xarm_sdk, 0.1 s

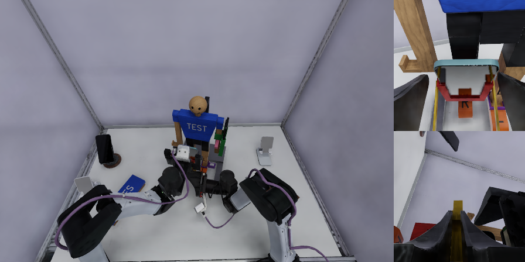R 335 21 130, 17 99 -3, -32 8 94, 12. L 403 14 208, 97 -23 9, -23 -97 -1, 86. Camera -79 -18 836, 69 -1 -72, -2 -100 0
right.set_servo_cartesian([335.1, 21.1, 130.1, 91.8, 19.2, 170.9])
right.set_gripper_position(113)
left.set_servo_cartesian([402.6, 14.1, 208.1, -7.9, -84.7, 174.6])
left.set_gripper_position(809)

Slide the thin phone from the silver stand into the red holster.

right.set_servo_cartesian([337.1, 20.0, 129.2, 91.9, 18.9, 170.9])
right.set_gripper_position(0)
left.set_servo_cartesian([401.6, 14.0, 212.9, -5.9, -84.0, 172.1])
